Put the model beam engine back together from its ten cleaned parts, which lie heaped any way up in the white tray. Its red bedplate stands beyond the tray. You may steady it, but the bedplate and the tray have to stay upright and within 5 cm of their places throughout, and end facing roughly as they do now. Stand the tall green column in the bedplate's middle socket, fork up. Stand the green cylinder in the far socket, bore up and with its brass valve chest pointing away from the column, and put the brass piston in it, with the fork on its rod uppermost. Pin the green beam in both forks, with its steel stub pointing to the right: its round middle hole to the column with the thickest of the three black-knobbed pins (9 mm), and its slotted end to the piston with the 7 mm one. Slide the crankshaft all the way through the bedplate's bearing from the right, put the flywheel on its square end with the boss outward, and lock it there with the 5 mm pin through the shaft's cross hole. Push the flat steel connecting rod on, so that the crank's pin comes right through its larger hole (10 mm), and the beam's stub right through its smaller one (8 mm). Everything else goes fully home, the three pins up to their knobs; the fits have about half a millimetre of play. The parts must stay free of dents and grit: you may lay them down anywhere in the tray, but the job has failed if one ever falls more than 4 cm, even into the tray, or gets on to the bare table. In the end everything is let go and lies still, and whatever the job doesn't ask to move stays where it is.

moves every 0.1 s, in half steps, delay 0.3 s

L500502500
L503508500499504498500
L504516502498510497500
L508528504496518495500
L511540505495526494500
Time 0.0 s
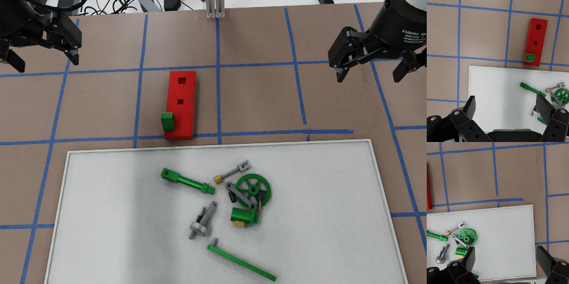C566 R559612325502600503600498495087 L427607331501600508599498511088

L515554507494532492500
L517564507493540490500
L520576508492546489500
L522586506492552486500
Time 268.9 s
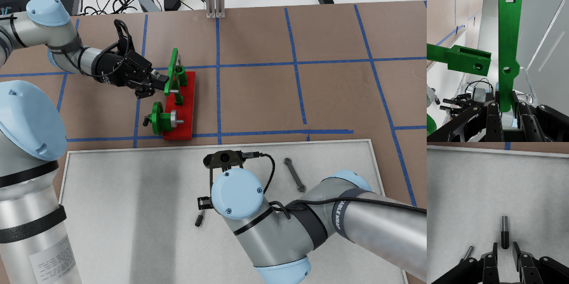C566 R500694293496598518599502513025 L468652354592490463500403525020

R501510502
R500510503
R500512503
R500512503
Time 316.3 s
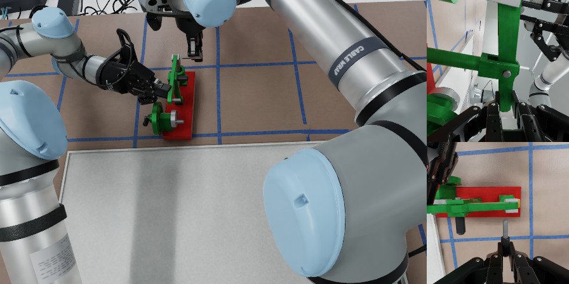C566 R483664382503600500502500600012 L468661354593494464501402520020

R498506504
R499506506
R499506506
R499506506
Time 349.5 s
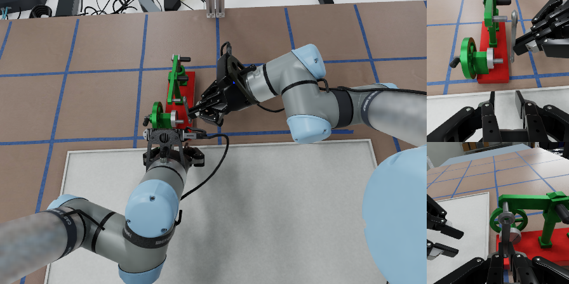C566 R478673345417555495503514599010 L472677324502574567600501496033

R492500503
R494500502
R494500502
R496500501
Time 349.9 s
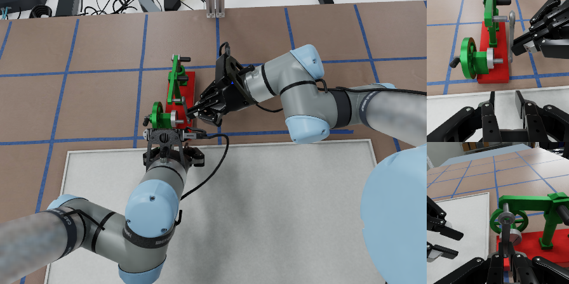C566 R477673345417555495503514599010 L472677324502574567600501496033

R496500501
hold
R497502502
hold
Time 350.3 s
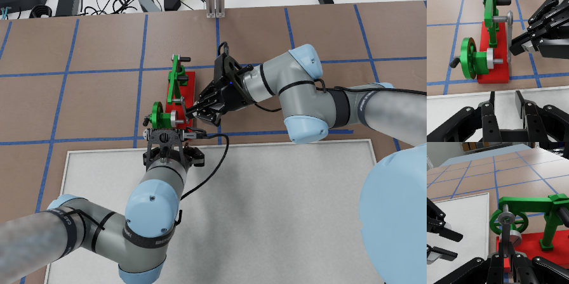C566 R476673345417555495503514599010 L472677324502574567600501496033

hold
R500500500
hold
hold
R499500498
hold
R497500500
hold
hold
hold
R497500500
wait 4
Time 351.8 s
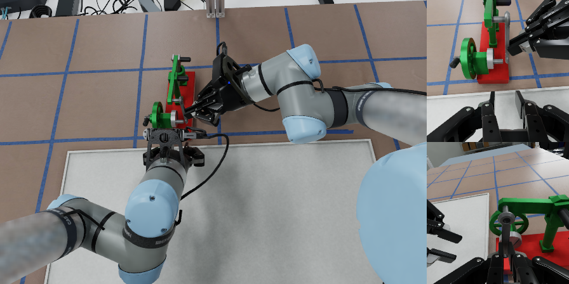C566 R475674345417555495503514599010 L472676325502574567600501496033

hold
R500500500500500497490
R498500501
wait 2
R499500498
R499502498
R499504498
R500506497
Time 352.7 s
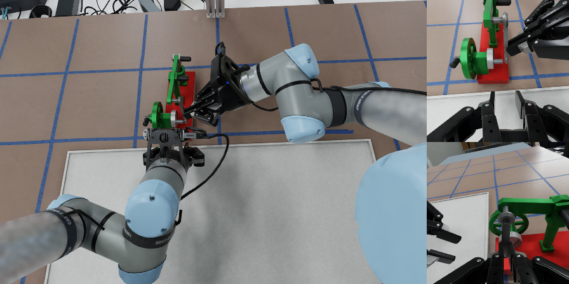C566 R475674345417556495503514599010 L472676325502574567600501496033

R502506499
R500508497
R500510497
R500512497
R500514497
R500512497
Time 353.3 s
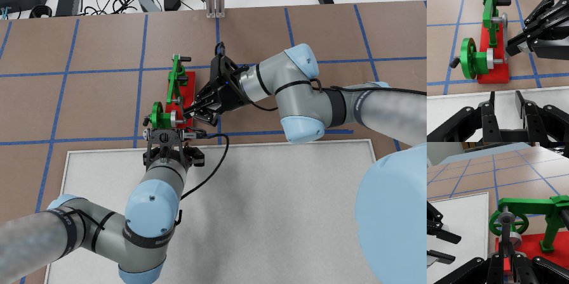C566 R475674345417556495503514599010 L472676325502574567600501496033

R500510497
R500508497
R500508497
R500506497
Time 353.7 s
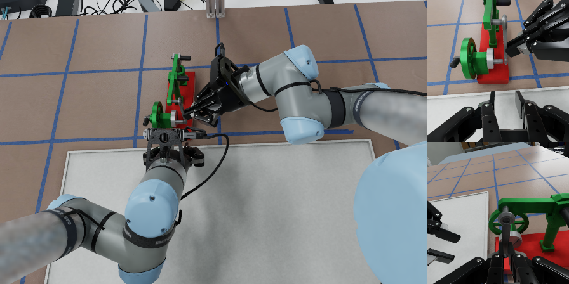C566 R475675345417556495503514599010 L472676325502574567600501496033

R502504499
hold
hold
hold
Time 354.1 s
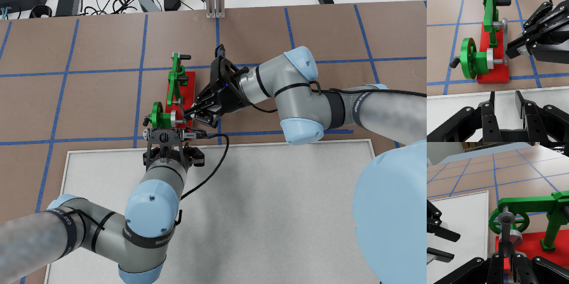C566 R475676345417556495503514599010 L472676325502574567600501496033

hold
R498498501
R497498500
R496498501
R496498501
R494498499
R493498500
R493498500
R496498501
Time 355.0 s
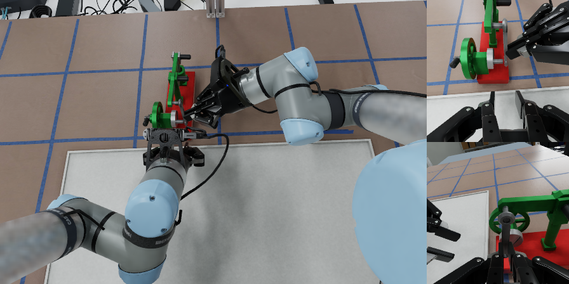C566 R475676345417556495503514599010 L472676325502574567600501496033

R497498502
hold
hold
R498500501
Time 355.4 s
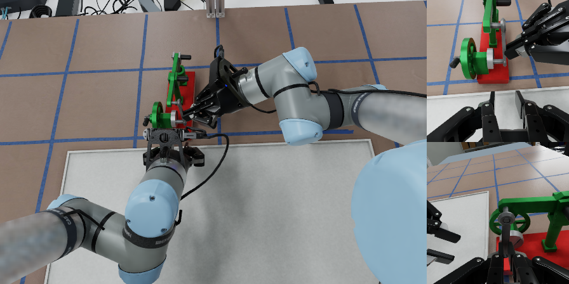C566 R473675345417556495503514599010 L472676325502574567600501496033

hold
R499502498
R499500498
R497500500
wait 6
R497500500498500501490
R496500501500500503490
R493500500499500506490
R493500500
R493500500
R493500500502500506490
R492500499502500506490
R492500499502500506490
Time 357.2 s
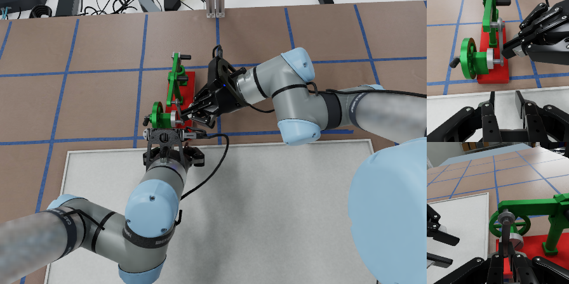C566 R473676345416554495503515599010 L472676325502574567600501496033

R492500499500500507490
R493502497500500507490
R492502499500500507490
R493502497
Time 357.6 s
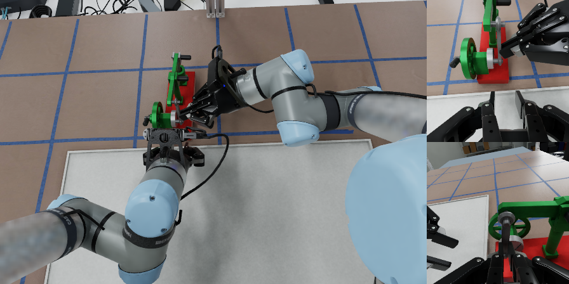C566 R472675345415553495503514599010 L472676325502574567600501496033

R496502498
hold
hold
hold
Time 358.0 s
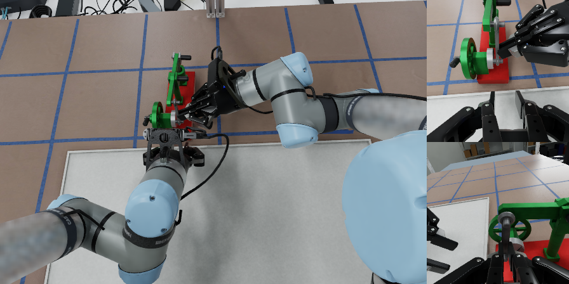C566 R471675345414550495502514599010 L472676325502574567600501496033

hold
hold
hold
hold
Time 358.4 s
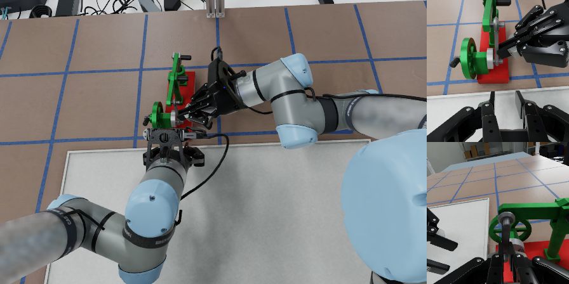C566 R470676345413550495502514599010 L472676325502574567600501496033

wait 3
R500500500500502500514
R500500500500502500514
R500500500500502500514
R500500500500500500514
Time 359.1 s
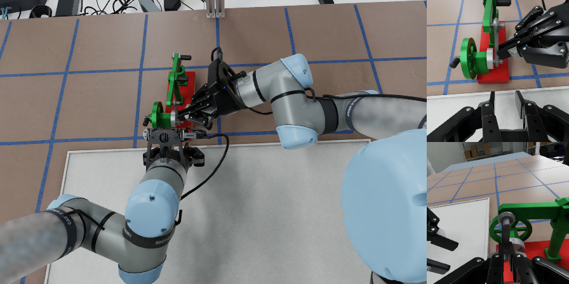C566 R470676345413550495502514599010 L472676325502574567600501496033

R498500501500500500511
hold
hold
hold
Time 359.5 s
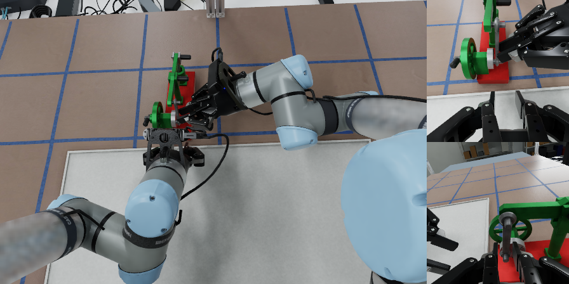C566 R470676345413550496503514599024 L472676325502574567600501496033

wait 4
R507496500
R516492501
R530478501
R544462503
R550438501
R553420501
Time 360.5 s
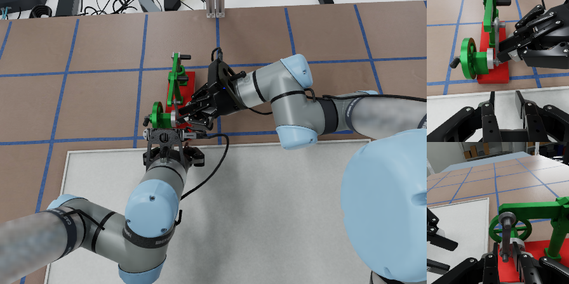C566 R471675345413550495503514599024 L472676325502574567600501496033

R542432500
R529450499
R517470500
R509484499
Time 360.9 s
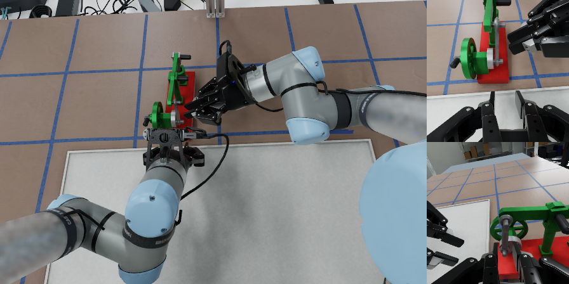C566 R477668346413550495503514599024 L472676325502574567600501496033

R504490499
R502494499
hold
hold
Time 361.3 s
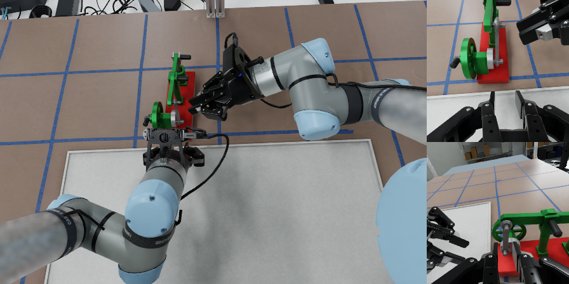C566 R479665346413550495503514599024 L472676325502574567600501496033

hold
hold
hold
hold
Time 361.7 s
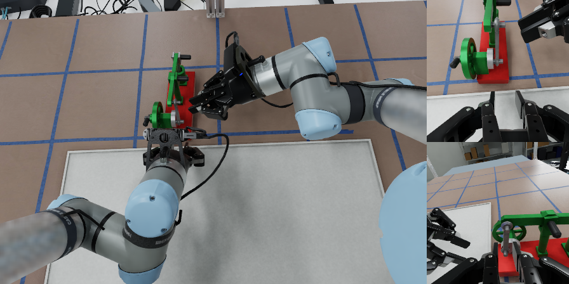C566 R479664345413550496503514599024 L472676325502574567600501496033

hold
hold
hold
hold
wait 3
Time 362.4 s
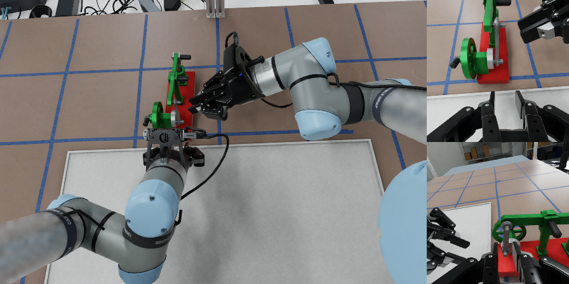C566 R479664345413550496503514599024 L472676325502574567600501496033

hold
hold
hold
hold
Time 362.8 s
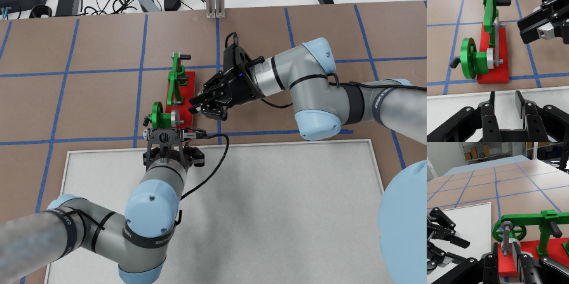C566 R479664345413550495503514599024 L472676325502574567600501496033

hold
hold
hold
hold
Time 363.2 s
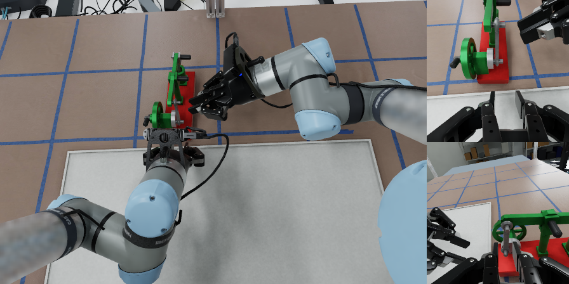C566 R479664345413550495503514599024 L472676325502574567600501496033

hold
hold
hold
hold
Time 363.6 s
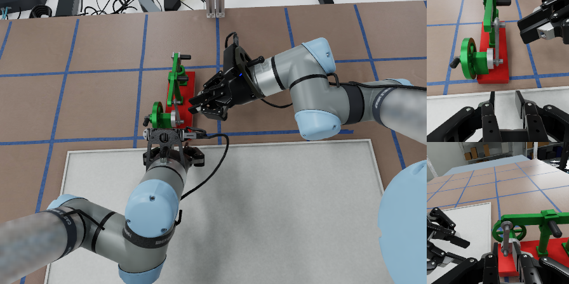C566 R479664345413550495503514599024 L472676325502574567600501496033

done
